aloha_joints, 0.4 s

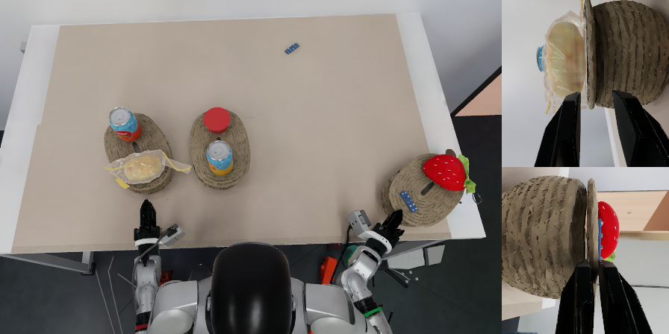R joints 25 -42 2 -41 -48 60 0, 218 -360 104, 77 -62 -10, 6 -8 99, 6. L joints 33 18 16 -33 63 -4 4, 233 263 86, 99 13 -1, -1 0 -100, 24. Camera -1 7 949, 37 0 -93, 2 -100 1
[0.572, 0.318, 0.272, -0.578, 1.106, -0.072, 0.075, 0.29, 0.439, -0.737, 0.029, -0.711, -0.833, 1.047, 0.004, 0.07]

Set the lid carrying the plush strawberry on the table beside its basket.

[0.572, 0.318, 0.272, -0.578, 1.106, -0.072, 0.075, 0.29, 0.437, -0.747, 0.038, -0.735, -0.901, 1.072, -0.028, 0.00]
